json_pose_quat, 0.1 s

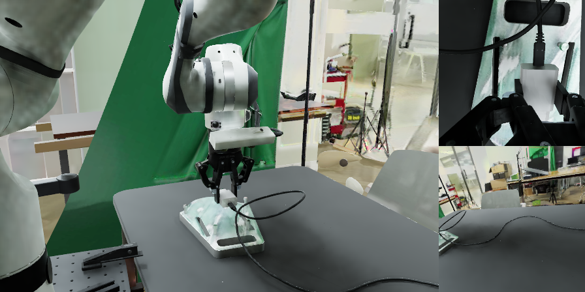R 404 327 92, 1 -1 -100, -100 -3 -1, 38. Camera 132 -475 457, 29 92 -27, 95 -30 0
{"arm": {"position": [0.404, 0.327, 0.092], "rotation": [0.000, -0.719, 0.695, -0.009], "gripper": 0.038}}

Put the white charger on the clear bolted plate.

{"arm": {"position": [0.406, 0.349, 0.066], "rotation": [0.000, -0.749, 0.663, 0.000], "gripper": 0.000}}
